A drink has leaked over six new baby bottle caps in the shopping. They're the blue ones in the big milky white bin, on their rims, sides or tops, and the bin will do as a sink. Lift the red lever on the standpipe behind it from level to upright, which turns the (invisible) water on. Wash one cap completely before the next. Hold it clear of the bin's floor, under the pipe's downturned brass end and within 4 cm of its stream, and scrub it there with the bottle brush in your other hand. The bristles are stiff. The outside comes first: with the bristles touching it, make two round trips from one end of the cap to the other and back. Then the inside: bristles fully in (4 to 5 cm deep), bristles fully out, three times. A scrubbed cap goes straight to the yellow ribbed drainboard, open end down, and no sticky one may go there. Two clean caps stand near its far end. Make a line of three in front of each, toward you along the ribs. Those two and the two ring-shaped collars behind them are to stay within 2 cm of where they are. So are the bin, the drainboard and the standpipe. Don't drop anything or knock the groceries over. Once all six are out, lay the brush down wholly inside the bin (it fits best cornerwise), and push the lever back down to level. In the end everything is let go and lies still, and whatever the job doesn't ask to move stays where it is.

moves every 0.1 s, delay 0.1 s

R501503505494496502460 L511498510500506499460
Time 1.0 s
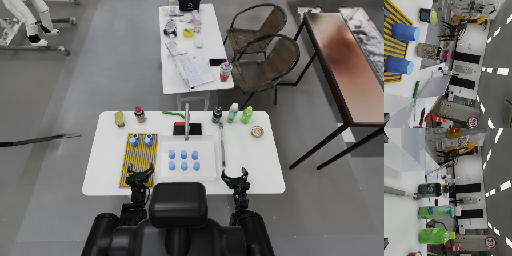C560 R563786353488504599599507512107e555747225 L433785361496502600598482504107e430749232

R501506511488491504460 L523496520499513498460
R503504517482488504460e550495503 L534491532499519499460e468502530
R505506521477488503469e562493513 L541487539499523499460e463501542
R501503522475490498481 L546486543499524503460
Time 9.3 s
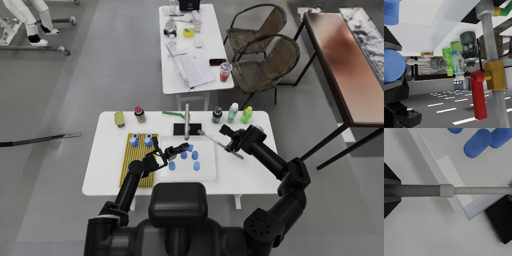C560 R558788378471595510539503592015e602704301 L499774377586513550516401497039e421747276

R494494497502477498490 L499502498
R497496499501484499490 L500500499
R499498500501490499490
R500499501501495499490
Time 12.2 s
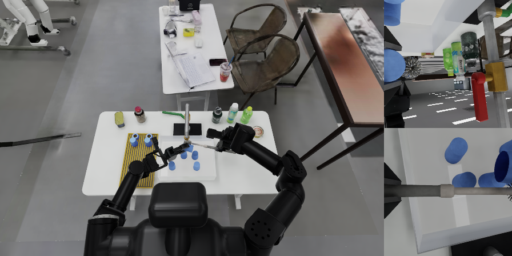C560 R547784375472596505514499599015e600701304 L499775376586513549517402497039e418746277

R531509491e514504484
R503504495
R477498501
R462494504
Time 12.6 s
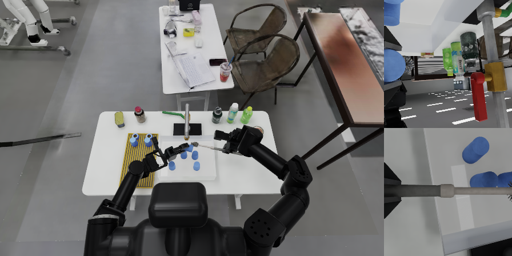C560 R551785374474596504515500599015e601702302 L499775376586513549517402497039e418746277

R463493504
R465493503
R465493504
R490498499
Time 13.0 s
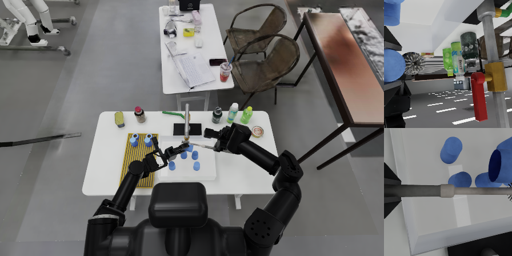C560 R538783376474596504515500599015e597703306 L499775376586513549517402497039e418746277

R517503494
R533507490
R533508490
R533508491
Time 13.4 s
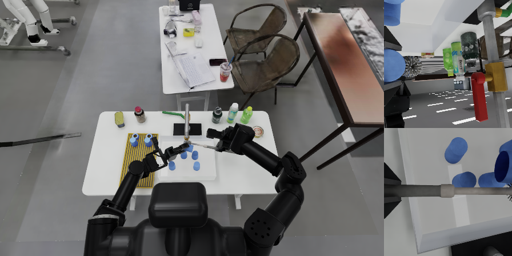C560 R547784375472596505514499599015e600703303 L499775376586513549517402497039e418746277

R533509491
R530509487499501500490e514503482
R526508483499502500490e514503481
R512506475499503500490
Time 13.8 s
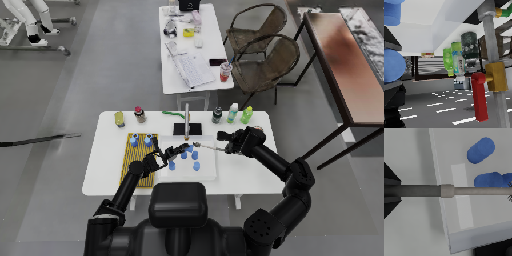C560 R560786371473596504515500599015e606702297 L499775377586513549517402497039e418746277

R502502472500504500490
R495500478
R496500487
R497500495
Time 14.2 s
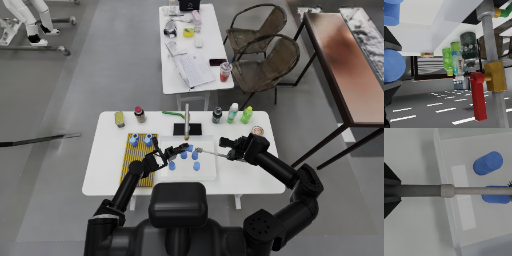C560 R560787363473596505518500598015e610702291 L499775376586513549517402497039e418746277

R499500498
hold
hold
R500500498500502501490
R500499496
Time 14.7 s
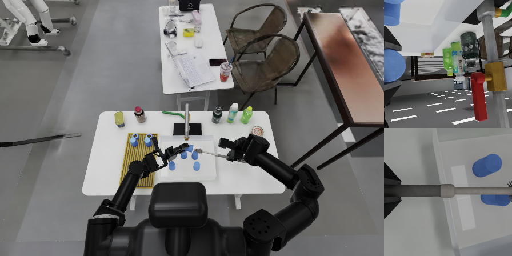C560 R559787363473596506519500598015e610702291 L499775376586513549517402497039e418746277

R491498499
R481497504
R467494507
R461491509
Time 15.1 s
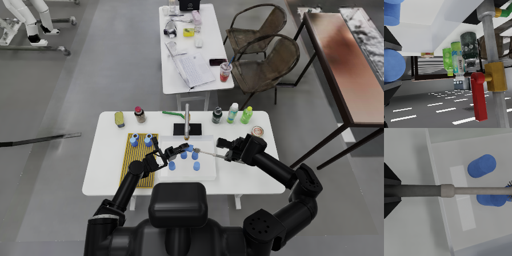C560 R554786363473596505520500598015e608703293 L499775376586513549517402497039e418746277

R467492508
R477494506
R499498501
R514501497
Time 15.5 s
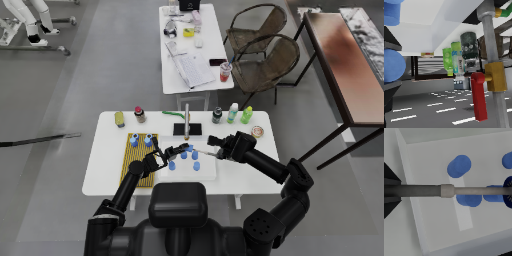C560 R544784365472596506519500598015e605704296 L499775376586513549517402497039e418746277

R531505493
R537507491
R532506493
R523505495
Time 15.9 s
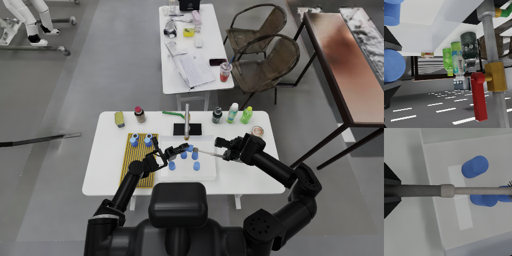C560 R557786363472596506520500598015e609702292 L499775376586513549517402497039e418746277

R501502499
R486499503
R468495507
R461492509e482513516
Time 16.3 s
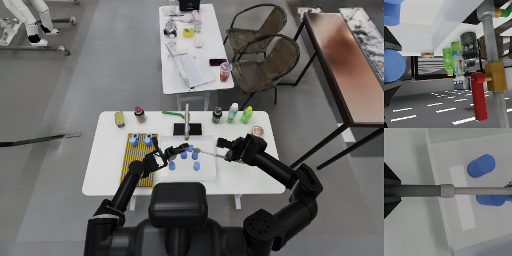C560 R554786363473596505521500598015e608703293 L499775376586513549517402497039e418746277

R467493508e485512513
R477496504
R499501499
R515502497
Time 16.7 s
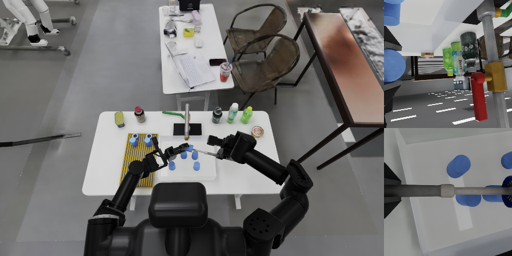C560 R544784365472596505519500598015e605706296 L499775376586513549517402497039e418746277

R531505493
R538507491
R531506493
R522504496
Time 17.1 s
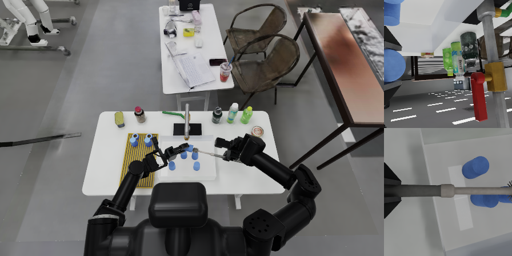C560 R557786362472596506520500598015e609704292 L499775376586513549517402497039e418746277

R500500501
R486498505
R469494508
R462492510
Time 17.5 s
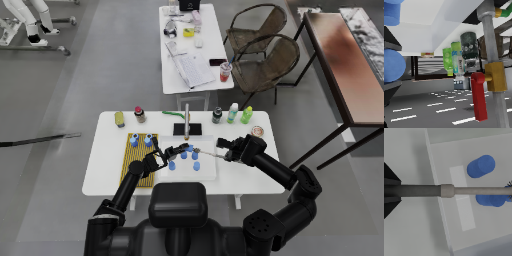C560 R553786363473596505521501598015e608704293 L499775376586513549517402497039e418746277

R468492508
R478494506
R500499501
R515502497
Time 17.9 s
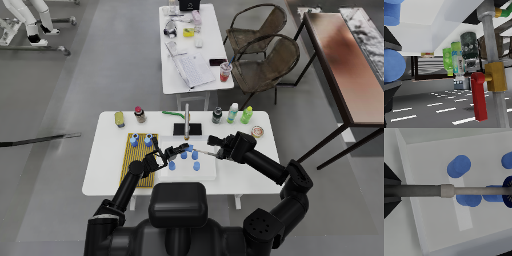C560 R544784365472596505519500598015e605706296 L499775376586513549517402497039e418746277

R531505493
R537507491
R531506493e512499482
R522504496e507501487
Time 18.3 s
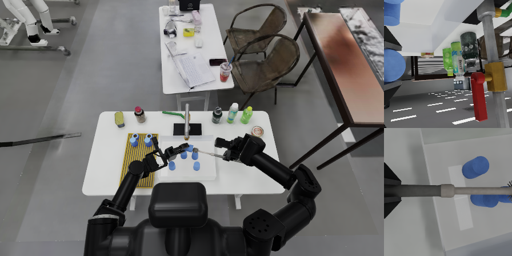C560 R557786362473596506519500598015e609704291 L499775376586513549517402497039e418746277

R509503497
R505502499
hold
hold
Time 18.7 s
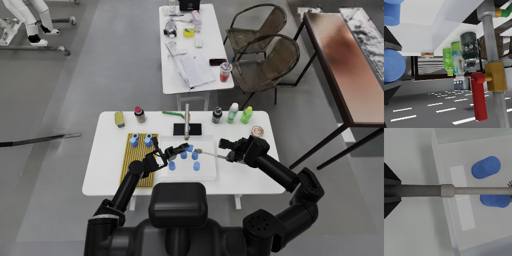C560 R559787362472596506520500598015e611704289 L499775376586513549517402497039e416745277

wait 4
L484498503502500504490
L468497507504500508490
L447499511507499518490
L436500512510499525490
L431501512511500528490
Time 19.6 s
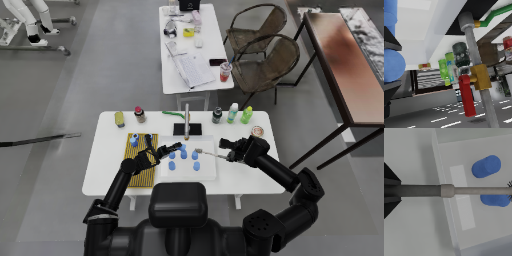C560 R560787362472596506520500598015e611704289 L481775379581528551539409489039e407741277

L432505510509501529490
L433507510507502529490
L433510509506503530490
L434513507505503530490
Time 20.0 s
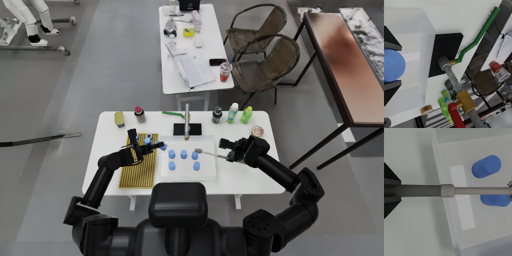C560 R560787362472596506520500598015e611704289 L454779382564556553573435479039e393733277

L435515506505503530490
L437518503506501530490
L440520502508500530490
L450527498507500526490
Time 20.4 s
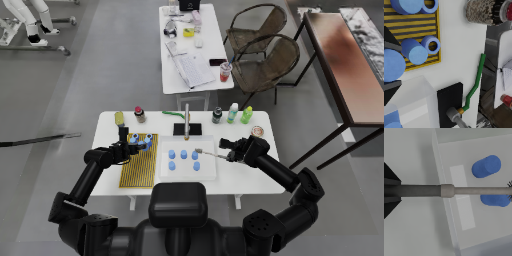C560 R560787362472596506520500598015e611704289 L427787384535573558593476473039e384726277

L457534495506499523490
L473532495504500515490
L486529494501500507490
L494520497
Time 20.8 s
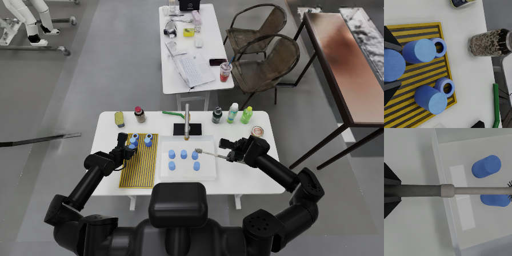C560 R560787362472596506520500598015e611704289 L414798384517575564596501473039e383725274

L499514497
L500506499
L500503499
hold
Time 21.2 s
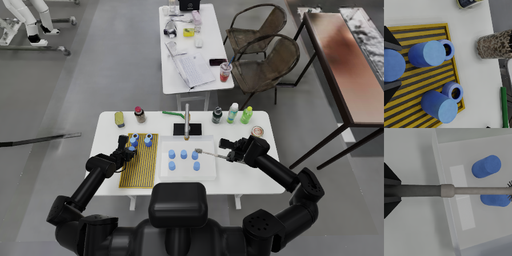C560 R560787362472596506520500598015e611704289 L414802383517576563596501473039e384726274

hold
L500501499500500500520
L500500499500500500520
L500492498500500500515
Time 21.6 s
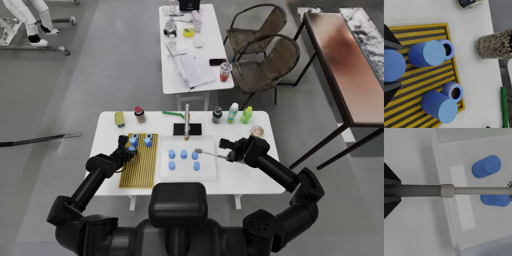C560 R560787362472596506520500598015e611704289 L414802383517576563596501473054e383726273

L499483497
L498470492499500503500
L500463485497499504500
L521465480497499504500
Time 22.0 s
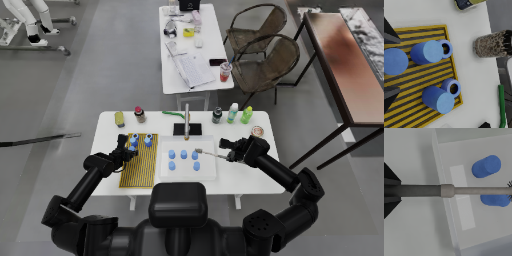C560 R560787362472596506520500598015e611704289 L415792379515578561597502474057e382724272

L538474476496498505500
L557481476497498503505
L564483480500497501505
L568488480500497499500
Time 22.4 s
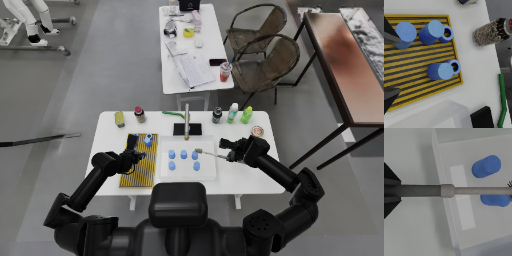C560 R560787362472596506520500598015e611704289 L434783369506581558598508480061e387729273

L569492480499497498500
L569500480498495498500
L569507480497493497500e557533498
L560520480495492495500e553527493
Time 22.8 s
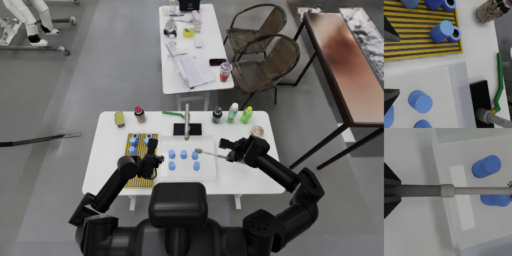C560 R560787362472596506520500598015e611704289 L460783362501582557599507488062e404741274

L550529481493491495500
L531527485493493497500
L520520489495495497500
L506510496498497499500
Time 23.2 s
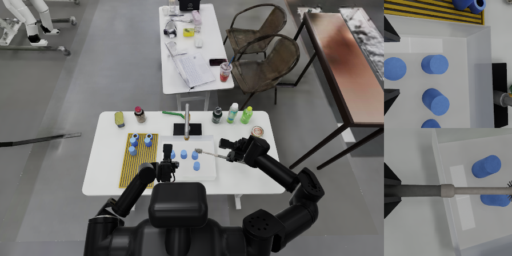C560 R560787362472596506520500598015e611704289 L475792357500586550600500499062e418747272

L502504497
hold
hold
L499515505
L499529509501499500500
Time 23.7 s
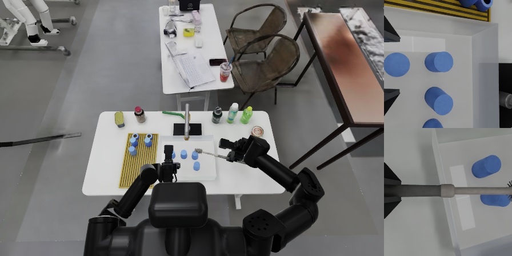C560 R560787362472596506520500598015e611704289 L475796357501587550600500499062e420748271

L499527507
L500520505
L500510504500500500486
L500503502500500500486e494497507
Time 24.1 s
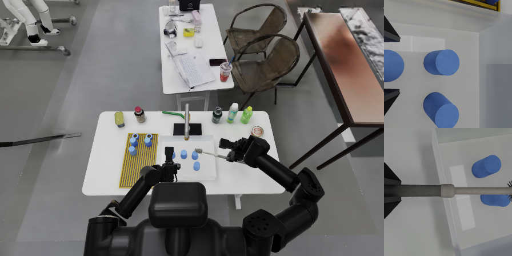C560 R560787362472596506520500598015e611704289 L475805359500587550600500500058e420748272

L500499502500500500465e494497506
L496499503501500501471
L498499502500500501483
L499500501500500501486
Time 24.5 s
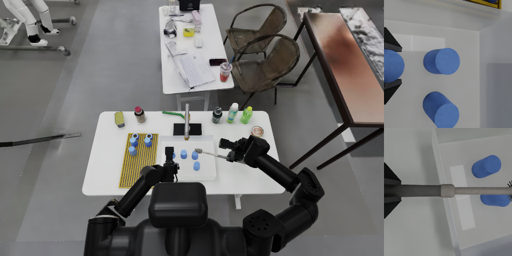C560 R560787362472596506520500598015e611704289 L475805359500587550600500500037e419747273

L499500501500500500486
L500500500500500500486
L500493499500500499490
L501486497500500497490
L503480499499501489490
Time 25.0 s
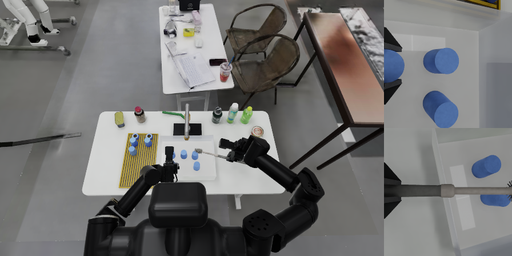C560 R560787362472596506520500598015e611704289 L476802359502587550600498500037e417747273

L505478500498501482490
L504479506498501476490
L508483507497502471490
L506486510496502471490
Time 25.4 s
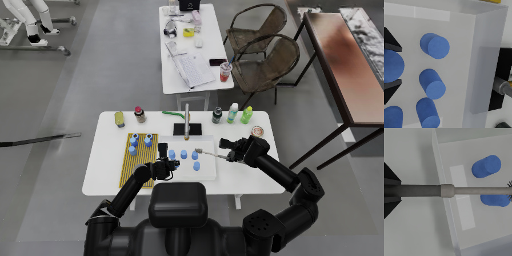C560 R560787362472596506520500598015e611704289 L482792361536581546592461496037e412746272

L507489512495502471490
L510487515495503471490
L513483517496503471490
R502500512 L517479520496503470490
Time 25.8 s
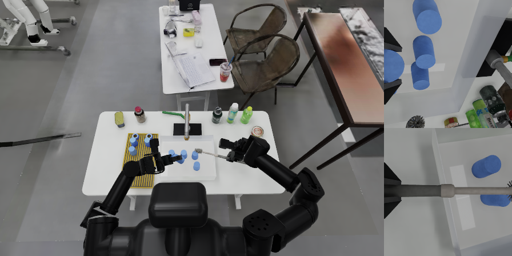C560 R560787362472596506520500598015e610705290 L487786365571559539565424495037e410744275

R503500524499499500490 L522477522496504470490
R497498533500497500490 L522478522498503472490
R492497535501496500490 L522480520498501474490
R490497526501496501490 L517487514498501482490
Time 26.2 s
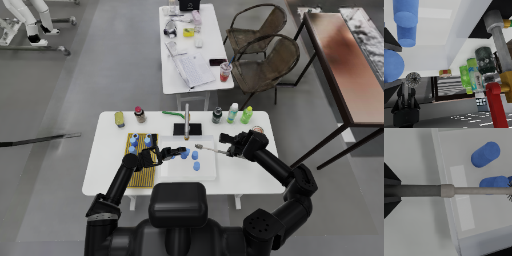C560 R559787373472596504516501599015e605706295 L496777373591524534527404496037e414742284

R490498517501497501490 L512491510499501489490
R495500508 L506495505500500495490
R497499502 L503499501
hold
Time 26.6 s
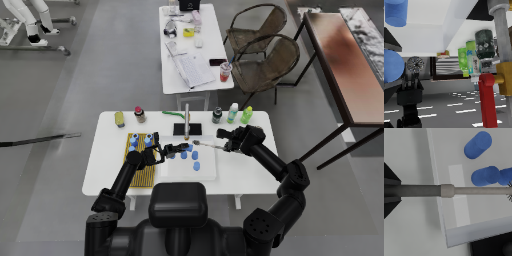C560 R557787377471595504514500599015e601707299 L499775376593515534517402497037e418740288

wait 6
R496501498500500501490
R492501495500500502490
R493501493
R497501493
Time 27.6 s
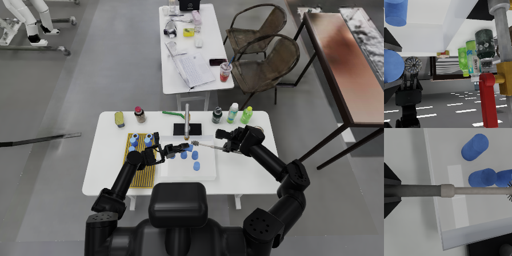C560 R554786375470595504513500599015e601707299 L499775376593515534517402497037e418741288

R486498498
R473496502
R464493505
R465492506
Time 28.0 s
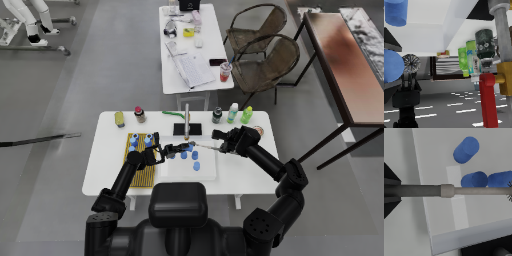C560 R547785375470595504514501599015e599708301 L499775376593515534517402497037e418741288

R467493505
R468493505
R494499500
R520504496
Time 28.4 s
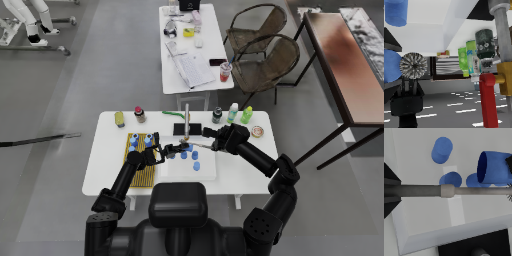C560 R537783377469595504513500599015e595708304 L499775376593515533517402497037e418741288

R534508493
R533508493
R531508493
R530508493e512503485
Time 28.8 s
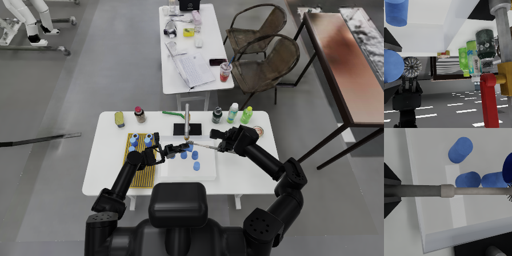C560 R550785375469595505513499599015e600708300 L499775376593515533517402497037e418741288

R504503498e501506495
R478498502
R463494505
R464492506
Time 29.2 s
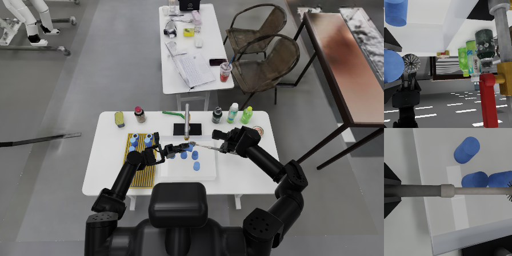C560 R547785375470595504514501599015e599709300 L499775376593515534517402497037e418741288

R466493505
R468493505
R493499500
R519504496
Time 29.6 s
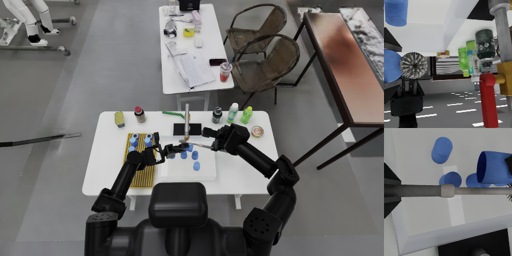C560 R537783377469595505513500599015e595710303 L499775376593515533517402497037e418741288

R533508492
R533508492
R533508493
R534509492
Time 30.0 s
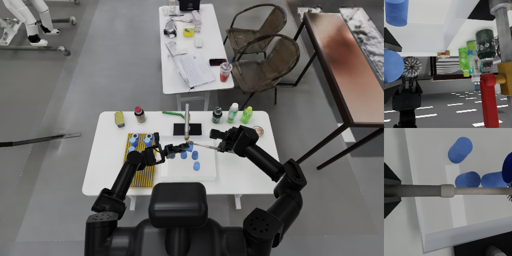C560 R550785375469595505513499599015e601708299 L499775376593515533517402497037e418741288

R529509488
R525508485499502501490
R512506477499503501490
R503503473500504500490
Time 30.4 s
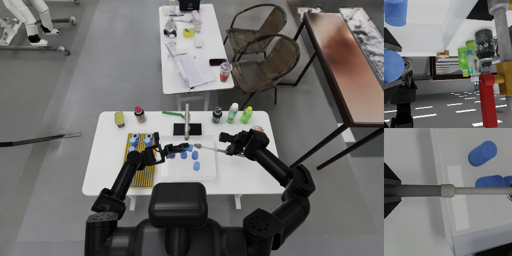C560 R561788370469595505516500599015e606707293 L499775376593515534517402497037e418741288

R496501479e508504484
R496501487499501500490e503505491
R497501494
R498500498
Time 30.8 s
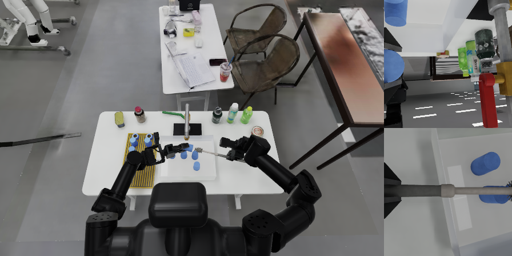C560 R559788363470595505518500598015e609708288 L499775376593515534517402497037e418741288

hold
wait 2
R490499502501500501490
R481497504
R468495505
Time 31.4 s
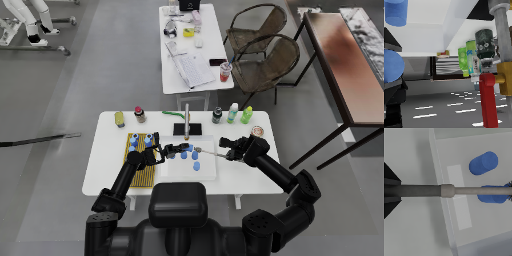C560 R556788364469595506519500598015e608709290 L499775376593515534517402497037e418741288

R462492508
R468493507
R478495505
R500500500
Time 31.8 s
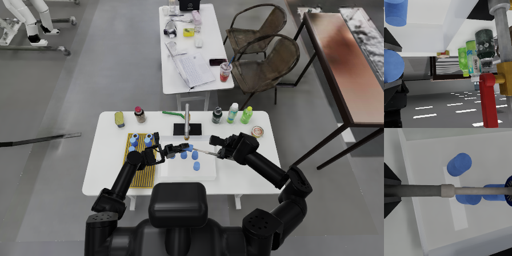C560 R545785366469595506519500598015e604711293 L499775376593515534517402497037e418741288

R515502497
R531507494
R538508492
R533508493
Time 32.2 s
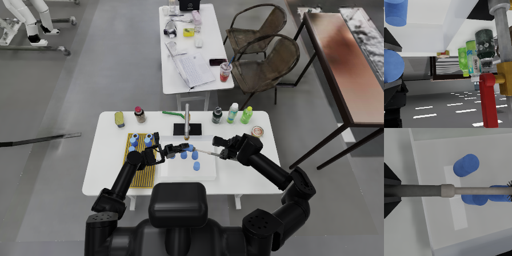C560 R554787364469595506517499598015e607709291 L499775376593515534517402497037e418741288

R522505496
R499501500
R485498504
R469494508
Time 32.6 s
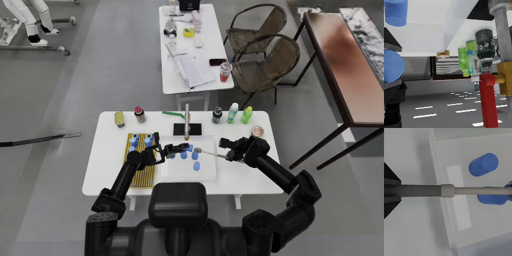C560 R556788364469595506519500598015e608709289 L499775376593515534517402497037e418741288

R462492509
R468493507e485511512
R478494505e489509507
R499500499
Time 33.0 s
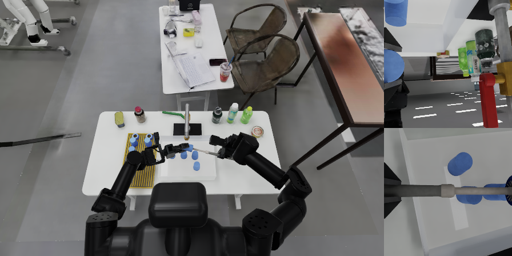C560 R545785367469595506519500598015e604711293 L499775376593515534517402497037e418741288

R514504495
R531507493
R537508492
R533507494
